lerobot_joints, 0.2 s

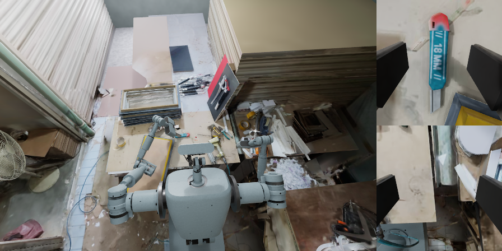R joints 147 -68 -80 -118 26 127 6, 392 -420 108, 26 1 -96, -5 -100 -2, 88. L joints -156 -96 120 -85 -35 94 46, 576 91 83, 5 -50 -86, -100 -9 -1, 64. Camera -104 47 1375, 50 -3 -87, -7 -100 -1
{"right_j1.pos": 147.1, "right_j2.pos": -68.0, "right_j3.pos": -80.2, "right_j4.pos": -118.0, "right_j5.pos": 25.8, "right_j6.pos": 127.0, "right_j7.pos": 6.3, "right_grip.pos": 100, "left_j1.pos": -156.1, "left_j2.pos": -96.0, "left_j3.pos": 119.9, "left_j4.pos": -85.1, "left_j5.pos": -34.8, "left_j6.pos": 94.5, "left_j7.pos": 45.5, "left_grip.pos": 73}

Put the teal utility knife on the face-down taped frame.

{"right_j1.pos": 147.5, "right_j2.pos": -68.0, "right_j3.pos": -80.2, "right_j4.pos": -118.0, "right_j5.pos": 25.8, "right_j6.pos": 127.2, "right_j7.pos": 6.3, "right_grip.pos": 100, "left_j1.pos": -156.0, "left_j2.pos": -96.0, "left_j3.pos": 119.8, "left_j4.pos": -84.6, "left_j5.pos": -35.0, "left_j6.pos": 94.4, "left_j7.pos": 45.7, "left_grip.pos": 71}
